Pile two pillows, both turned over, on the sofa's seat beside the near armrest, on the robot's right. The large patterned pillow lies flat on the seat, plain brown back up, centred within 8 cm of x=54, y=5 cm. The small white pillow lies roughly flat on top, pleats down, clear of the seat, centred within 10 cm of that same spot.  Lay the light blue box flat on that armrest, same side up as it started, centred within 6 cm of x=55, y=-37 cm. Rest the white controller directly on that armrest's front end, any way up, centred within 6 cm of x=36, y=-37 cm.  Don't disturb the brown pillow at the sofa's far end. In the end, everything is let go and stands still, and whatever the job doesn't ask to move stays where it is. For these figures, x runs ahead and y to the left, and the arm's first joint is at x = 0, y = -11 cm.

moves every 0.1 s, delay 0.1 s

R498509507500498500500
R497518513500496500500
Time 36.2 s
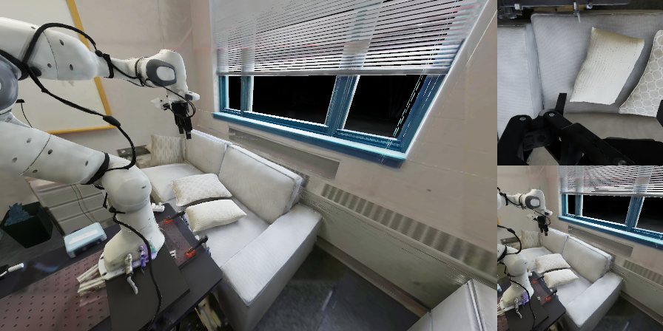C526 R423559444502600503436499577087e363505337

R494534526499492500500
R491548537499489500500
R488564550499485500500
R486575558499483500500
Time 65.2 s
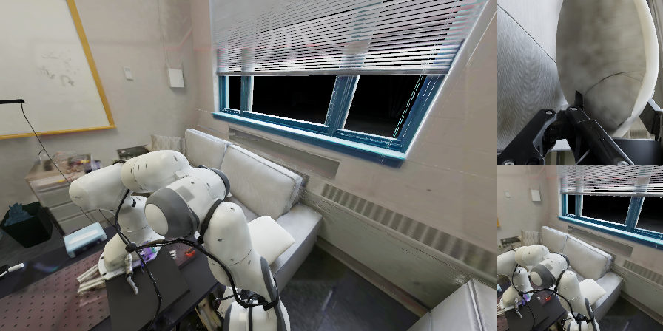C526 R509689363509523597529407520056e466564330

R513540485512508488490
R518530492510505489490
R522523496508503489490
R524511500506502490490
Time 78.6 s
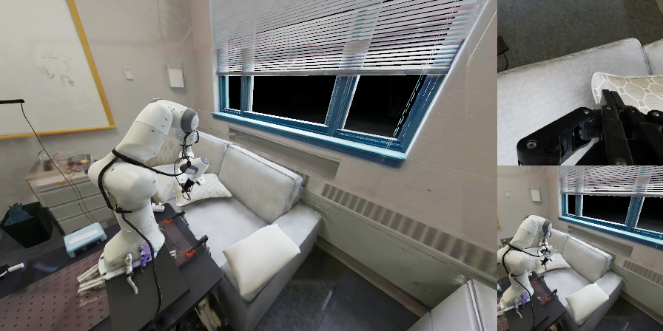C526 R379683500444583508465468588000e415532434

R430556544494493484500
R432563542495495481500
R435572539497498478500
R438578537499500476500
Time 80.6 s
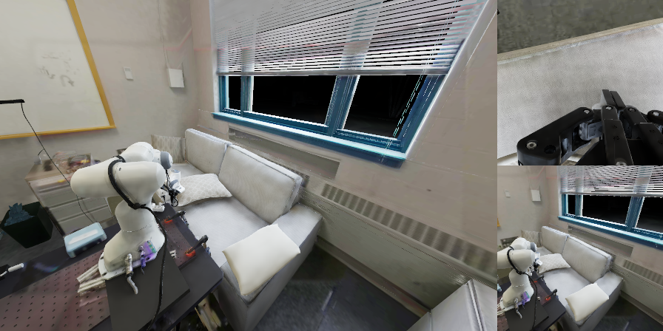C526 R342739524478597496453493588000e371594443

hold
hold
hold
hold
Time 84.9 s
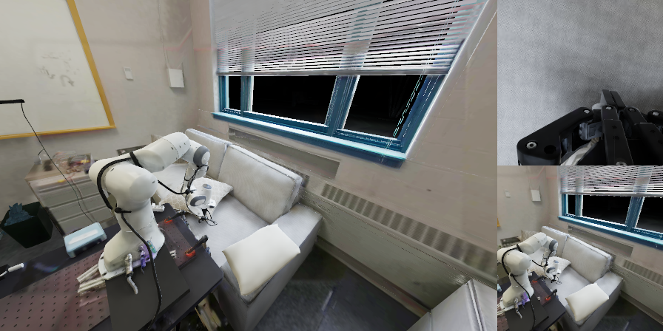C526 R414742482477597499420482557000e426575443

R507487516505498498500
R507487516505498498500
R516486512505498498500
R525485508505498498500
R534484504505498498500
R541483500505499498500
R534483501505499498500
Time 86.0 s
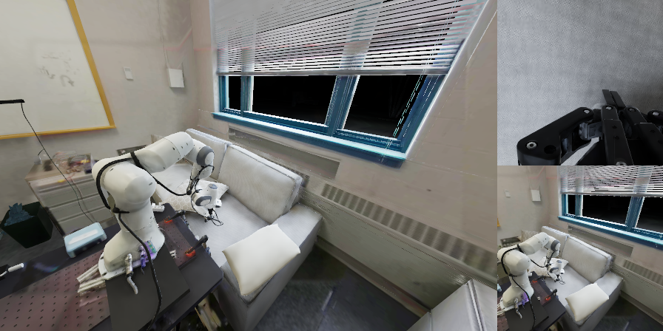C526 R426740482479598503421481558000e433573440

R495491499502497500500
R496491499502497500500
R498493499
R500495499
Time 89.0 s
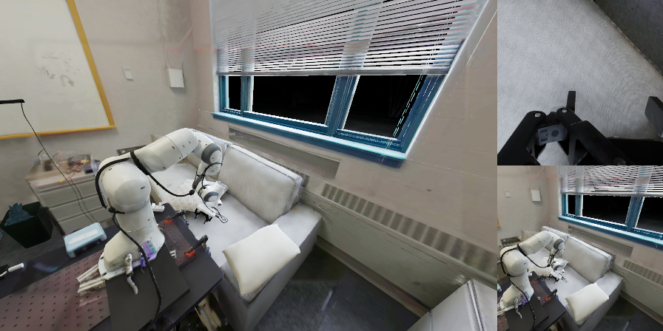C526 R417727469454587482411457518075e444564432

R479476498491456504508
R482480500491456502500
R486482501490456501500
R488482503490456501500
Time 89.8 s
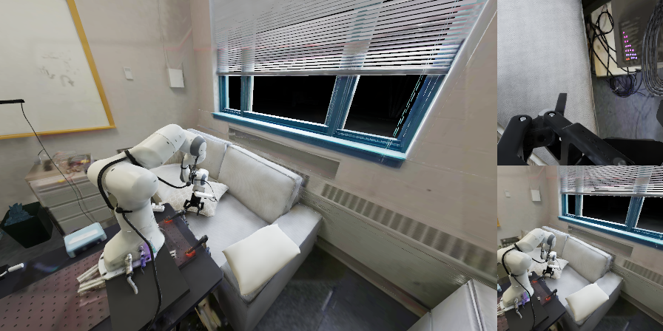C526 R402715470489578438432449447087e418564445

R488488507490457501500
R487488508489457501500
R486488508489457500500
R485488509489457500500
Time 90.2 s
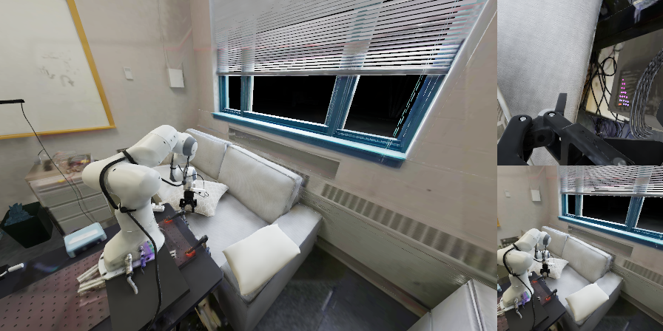C526 R397712472517573434460444428087e404566448

R483488509488457499500
R482488510488457499500
R480489510488458498500
R479489511488458497500
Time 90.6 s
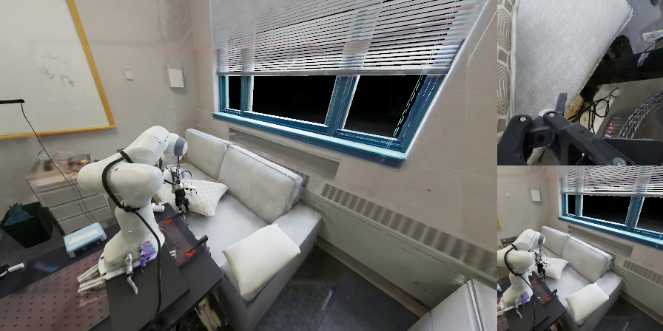C526 R390710474546567442494437422087e389569449

R478490511487458496500
R477490511487459495500
R475492512487459493500
R474494512488459492500
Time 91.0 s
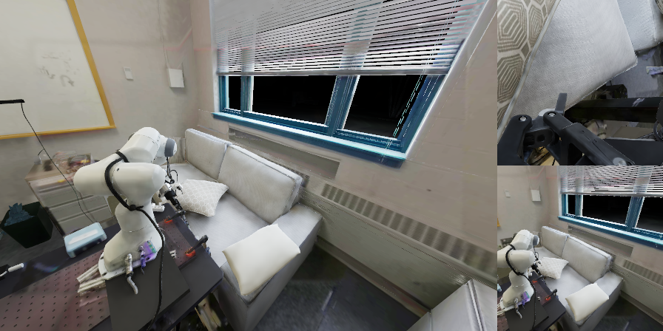C526 R382709477570560461524430433087e375572447

R472496513488459490500
R470497514488459488500
R468500515489460485500
R466502516489461483500
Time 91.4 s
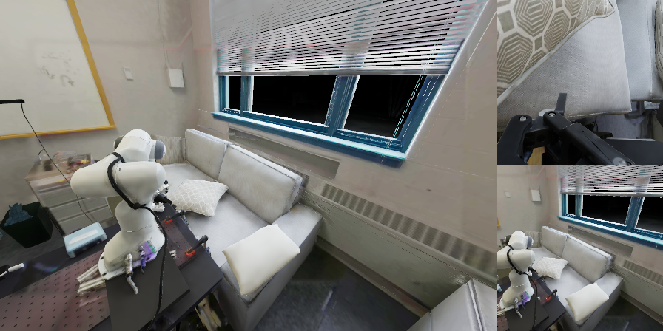C526 R373710480584553486541423452087e363575442

R464505517490461482500
R462507518491461481500
R462508519492461480500
R461507519492462480500
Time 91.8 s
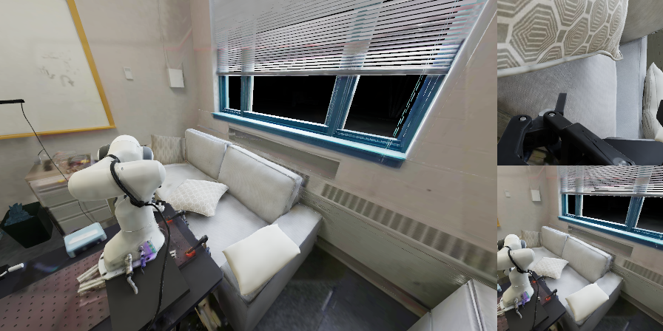C526 R361713484589541519544413477087e349583434

R460507520493462480500
R459506520493462480500
R459506520493463480500
R458507519494463480500
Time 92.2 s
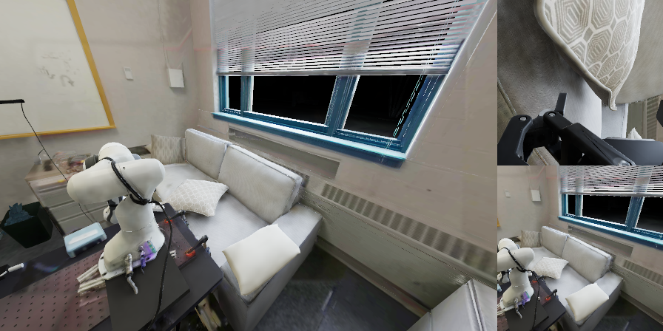C526 R349718488580529552534406500087e339592425

R461507518494466483500
R465507516494469484500
R473504514495476487500
R480501512496481489500
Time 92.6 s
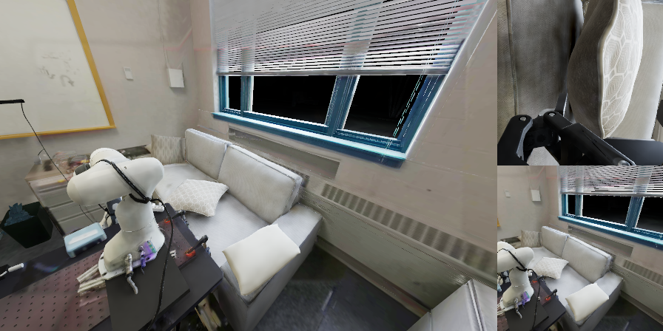C526 R336722492561522576516402515087e334597417

R489497509498489492500
R496495506499494495500
R499494504499498496500
R501494504499499497500
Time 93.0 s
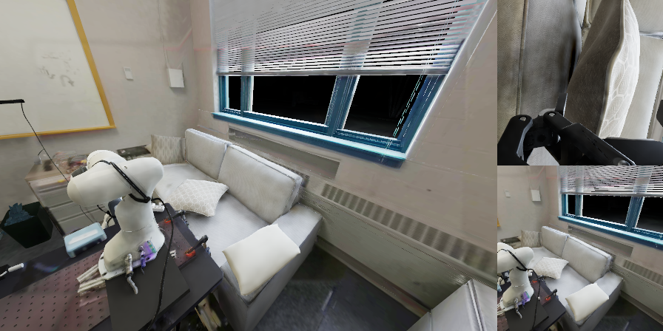C526 R332723494552520583509402518087e333598415

R501494503
R501493503
R501494502
R500495501
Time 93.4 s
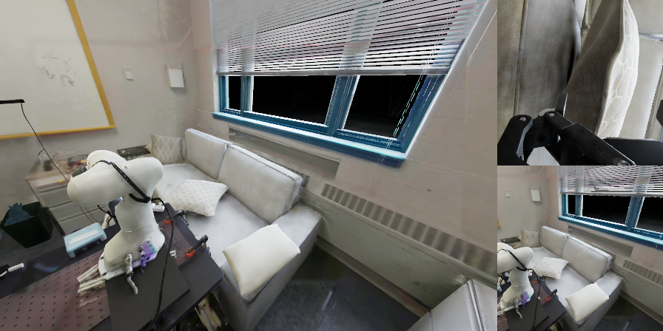C526 R333723494552519583507402519087e333598415

R500495500
R500496499
R501497499
R501499499
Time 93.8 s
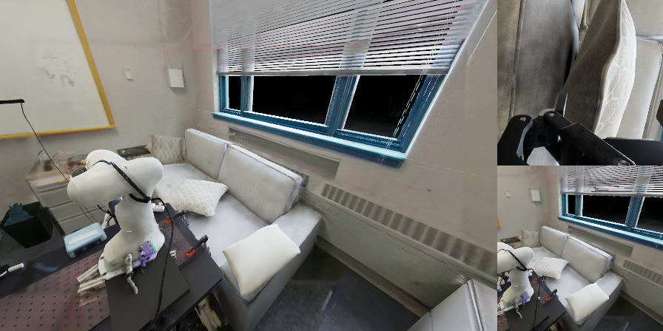C526 R332721495552519583506402519087e333598415

R502500499
R502501499
R502501499
hold
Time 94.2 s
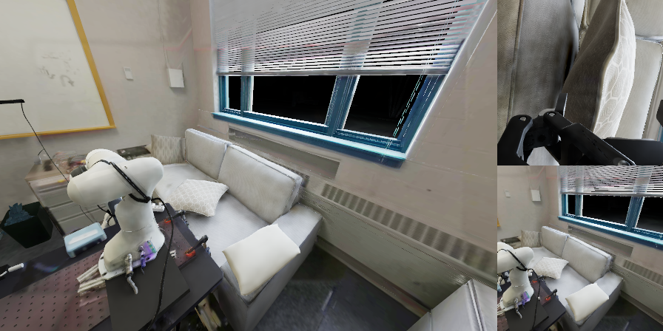C526 R332721495552519583506402519087e333597415

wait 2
R505502507
R510502514
R518504527
R524506536
R528508543
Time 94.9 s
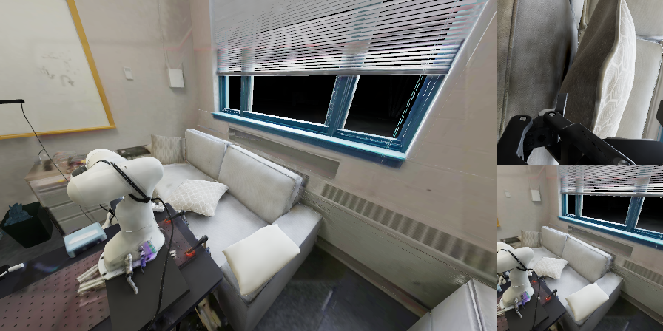C526 R335721498552519583505402519087e334597416

R528510547
R523512543
R517513537
R508513524
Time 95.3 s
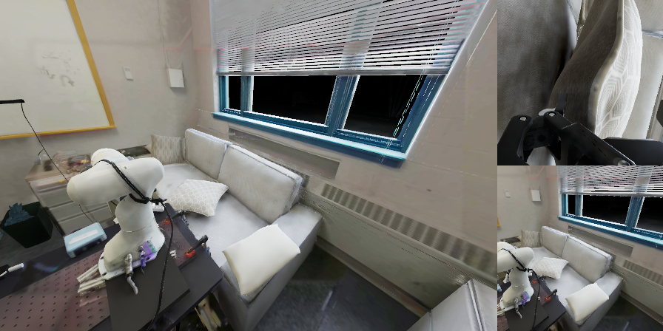C526 R345721510554520582507402519087e338598421

R501510514
R498507509502497499500
R497506507502497499500
R497506507501497499500
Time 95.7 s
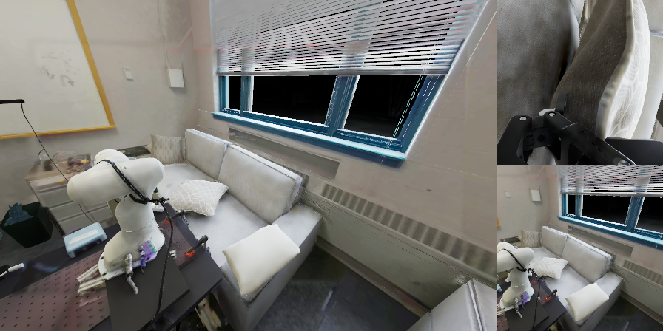C526 R347723513554521582508402520087e340599422

R497506507501498499500
R498505506
R500504504
R501503502
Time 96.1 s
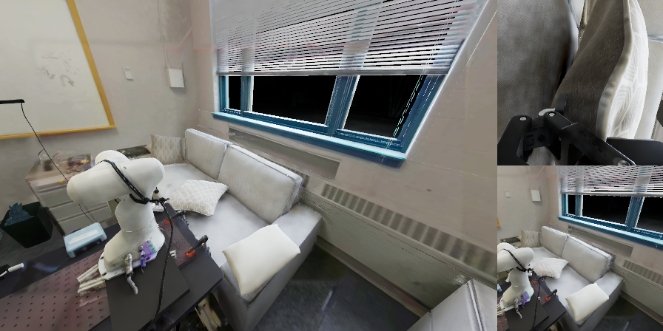C526 R346724514552520583507402519087e340601422

R502501500
R502500499
R502498499
R502498499
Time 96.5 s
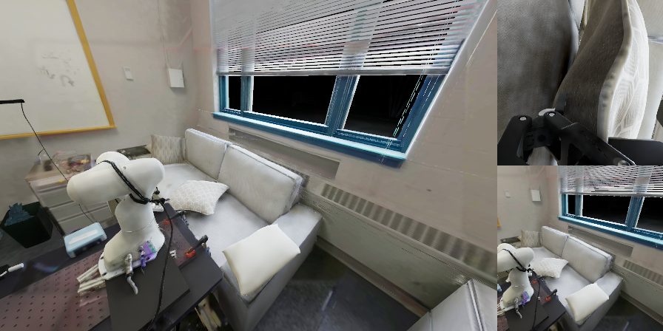C526 R346725515552520583507402519087e341603422

R501498499
R501498499
R500498499
hold
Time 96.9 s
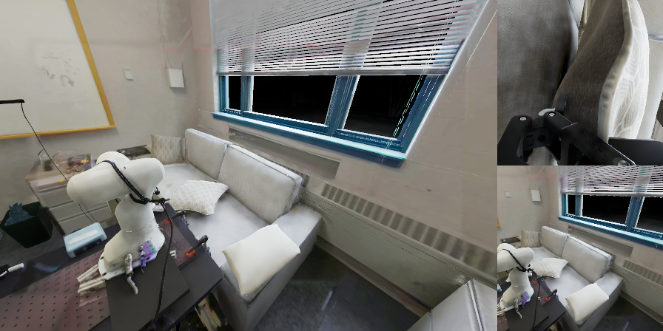C526 R346724515553520583506402519087e341603422

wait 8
R501499500500500500460
R501499501500500500460
R502498502500499500460
R505496506501499499460
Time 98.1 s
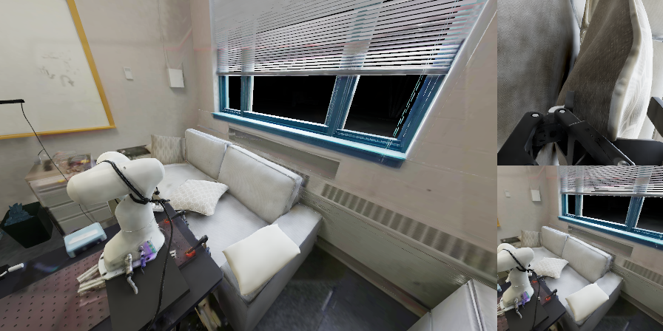C526 R345725514553520583507402520070e341603422

R505496507501499499460
R505497507501500499460
R505497507501500499460
R505497507501500499460
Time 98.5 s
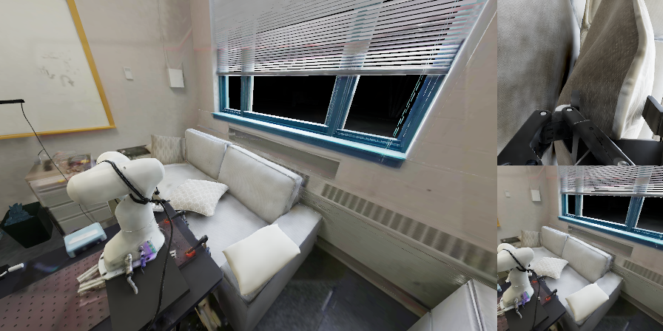C526 R345725514553520583507402520063e341602422

R505497507
R505497507
R505497506
R505497506
R502491506500500501490
R500485505499501502490
R496474506497501503490
R493464507496502505490
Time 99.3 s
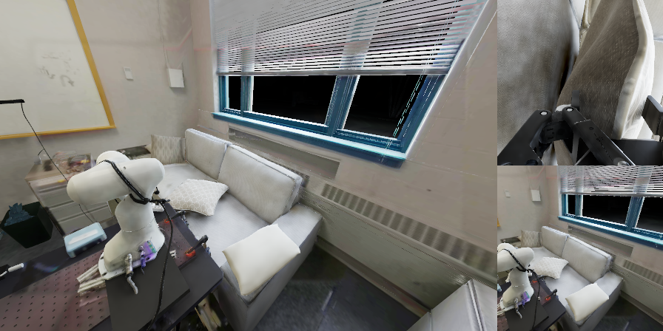C526 R345724514553521583507402520062e341600423

R491452508495503507490
R491442508494504508490
R498431511493505510490
R504424513492506511490
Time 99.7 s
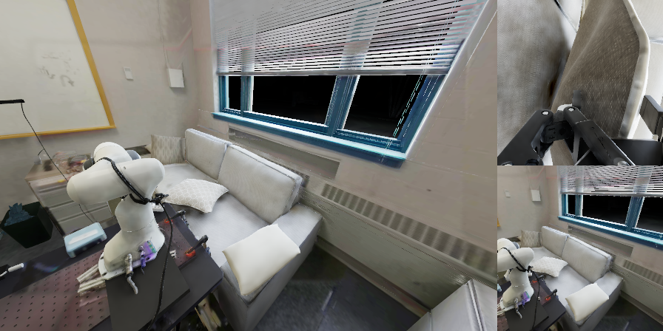C526 R341709520553526581513403522058e340584427

R515421516492506513460
R523419519492506515460
R529421521492505515460
R534424523493504514460
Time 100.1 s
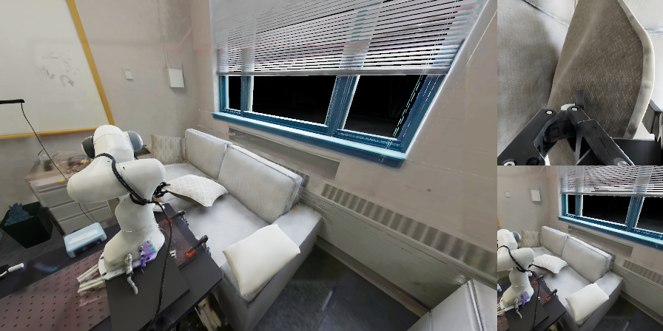C526 R346687528554537576528408526054e346561431

R534433521493503513460
R533441519494502511460
R526454515495501510460
R523463513496500509460
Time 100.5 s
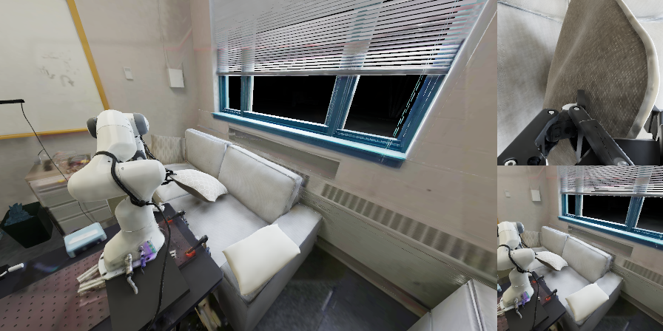C526 R356670536552546572539412529052e356543433

R517474510496499507460
R513481509497499506490
R506489506498499504490
R501495503
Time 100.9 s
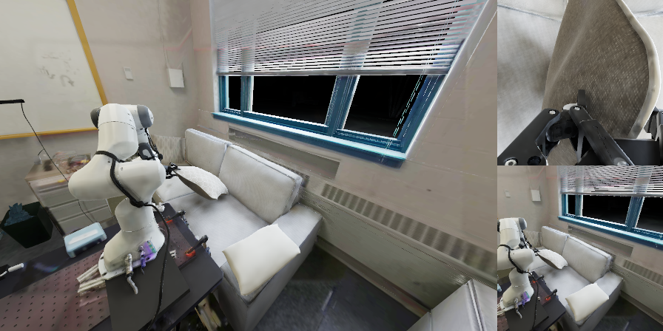C526 R363662539550552570545416531051e363535432

R498499501
R496501501
R495500502
R495500502
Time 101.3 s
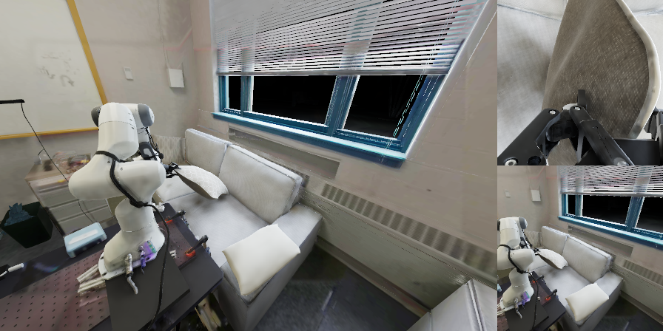C526 R364661539549553569545417531051e364533432

R495500502
R496500502
R496499502
R497499502
R497499502
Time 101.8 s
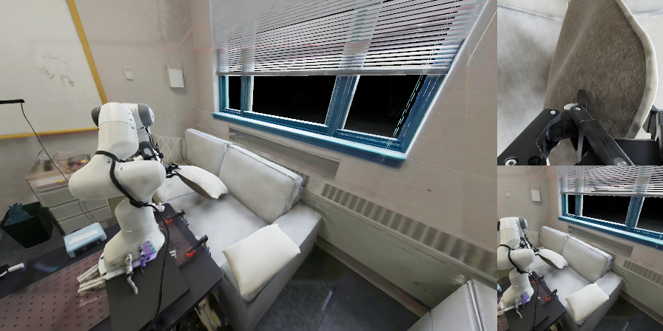C526 R364661539548554569546417532050e364533432

R497499502
R497499501
R497499501
R498499501
R498499501
R498499501
R498500501
R498500501
R498500501
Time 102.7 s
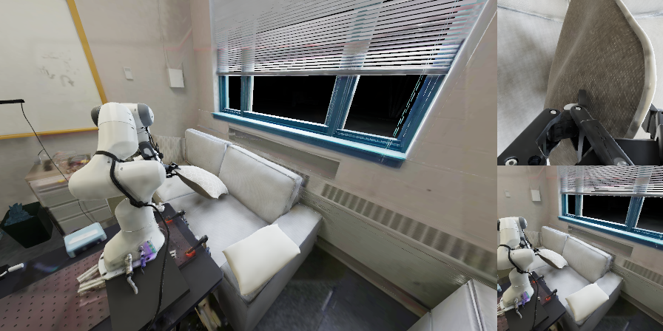C526 R363661540548554569546417532049e364533432

hold
R500500501500500499460
R501501501500500499460
R501501501500500499460
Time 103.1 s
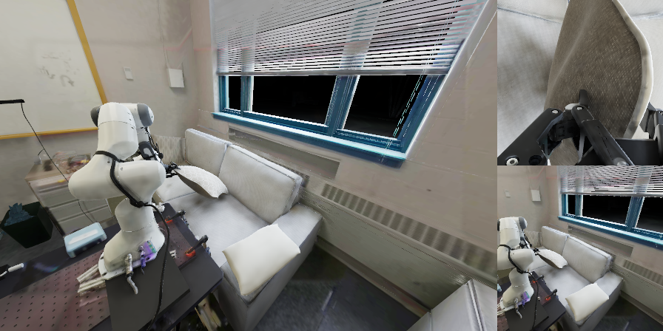C526 R363661540548554570546417532047e364533432

R505508513501495500522
R509514526501489501522
R510515524501486503523
R513515517501488504516
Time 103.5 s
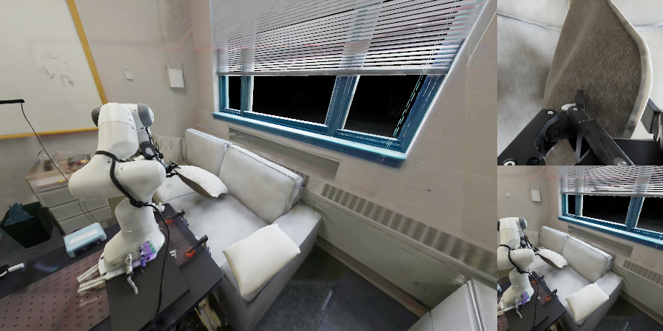C526 R361661543542552574542416535059e364534432

R516515507500494504506
R513513502500498504500
R509510499499501503500
R509510499499502503500
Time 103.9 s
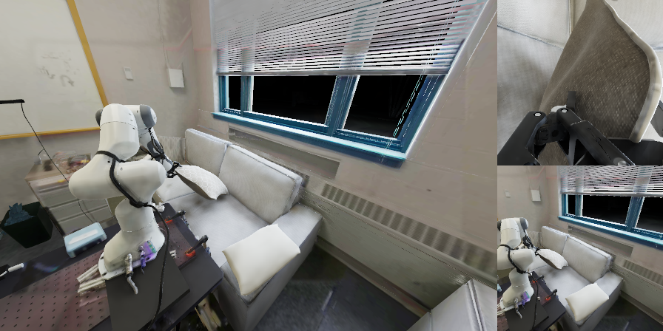C526 R362662547534552578540416538070e366535434

R510510499499502503500
R510510499499502503500
R510509499499502503500
R510507499
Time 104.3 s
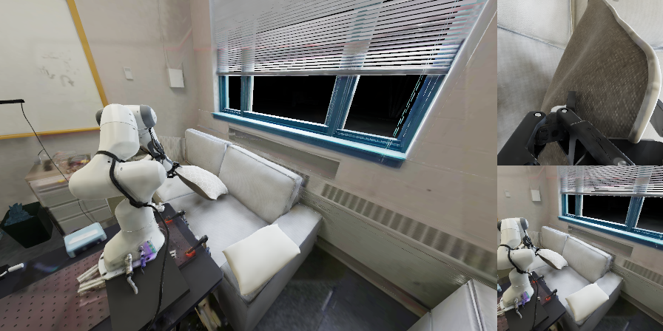C526 R362663546534552578541417538070e366535434

R510506500
R509506500499502501460
R509506500499501501460
R510506500499501500460
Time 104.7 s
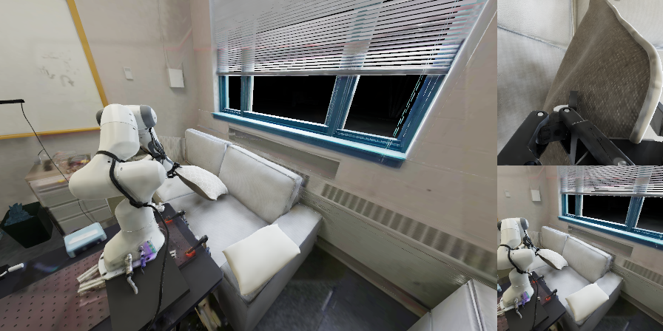C526 R362663546533553578542417538063e366535434

R511505500500502500460
R511505500500502500460
R511505500500502500460
R511505500500502500460
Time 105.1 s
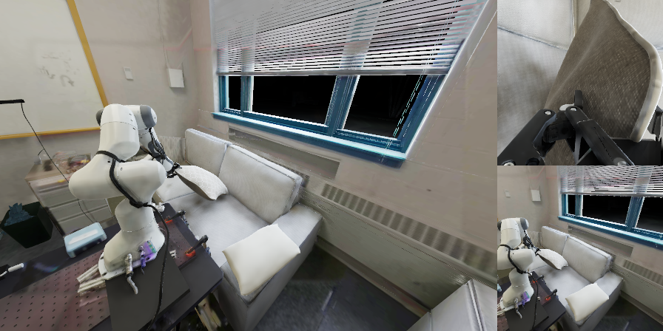C526 R362663546533553578542418538057e366535434

R511505500
R511505500
R511505500
R511505500
R511505500
R511505500
R511505500
R511505500
R511505500
R511505500
R511505500
R511505500
R514500504499503501490
R516494507498503502490
R521483512497505505490
R525472515496506507490
R531458516494508510490
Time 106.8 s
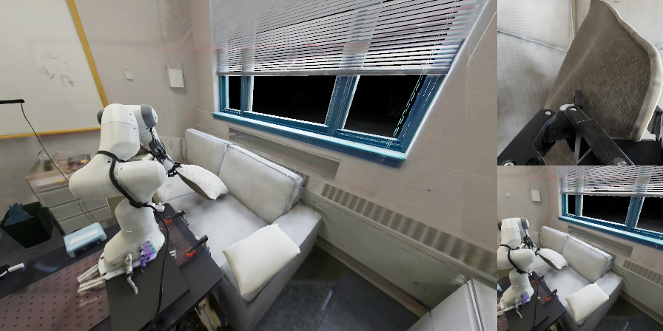C526 R364660549532554578545419538057e369534434

R534447516493510513490
R543438518492512515490
R548433519491513517490
R553432522492514519490
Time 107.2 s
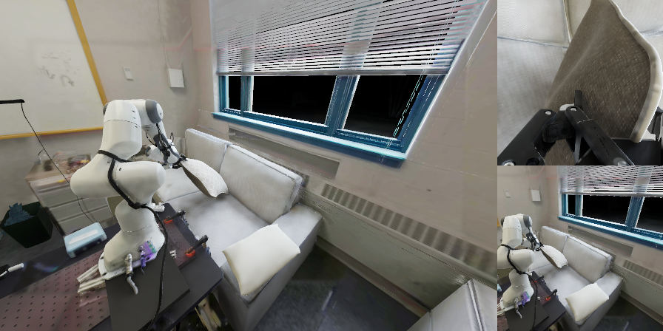C526 R374647556533561572558427536056e377528433

R555433524493514520490
R556436525495515522490
R555438526497516523490
R549437515498520525490
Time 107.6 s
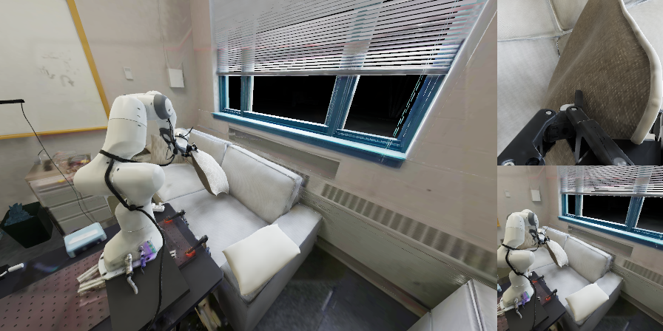C526 R398626565531573561579445525056e392521430

R544435503499524527490
R529434480498528526490
R516434461497531525490
R506435443496533523490
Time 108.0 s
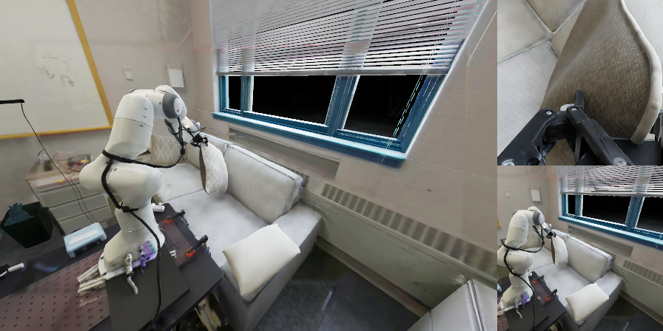C526 R413612567527579554594465503056e401517426

R502436431495534521490
R512442425495537519490
R523449423495539517490
R538463425496541513490
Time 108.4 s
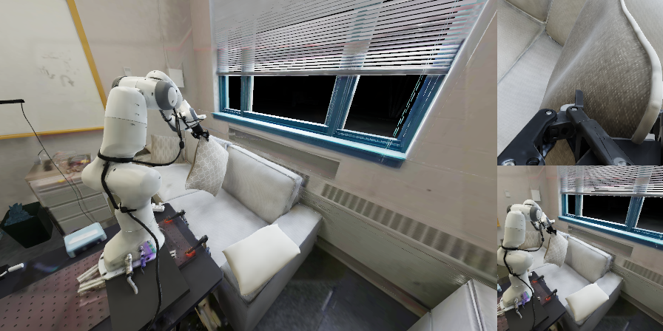C526 R420595551528587540593486465056e402506413

R548475427497542510490
R557485431498542507490
R563491435499542506490
R568494444500541504490
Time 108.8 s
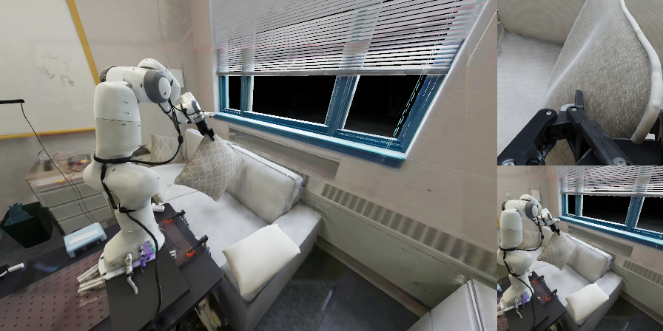C526 R440590533536590524570490430055e403501404

R571495453501540503490
R574496464502540502490
R576495473502540501490
R576497486503541499490
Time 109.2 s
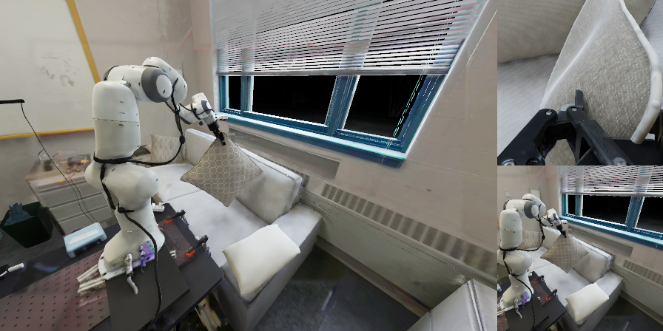C526 R466591518542590508536491407055e407502404

R575500496504541498490
R564508504505542496490
R555514508506542495490
R536525507507542494490
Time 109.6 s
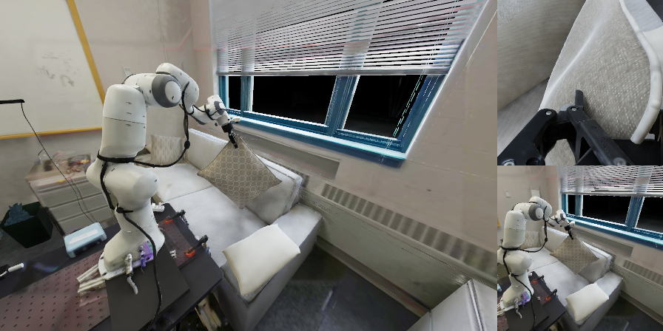C526 R487593514545589495499494400055e413506410

R521533505508541492490
R494542498511539490490
R472547492512538488490
R453542488512531487490
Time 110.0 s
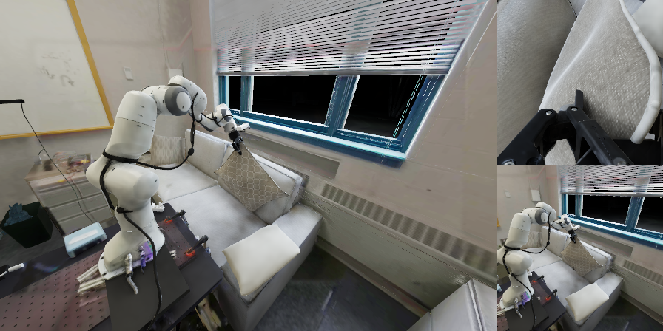C526 R495607512547587483459504409055e416514419

R442536485512525487490
R444529485511518489490e480485490
R449532481510514492490e484486489
R462529481508509494490
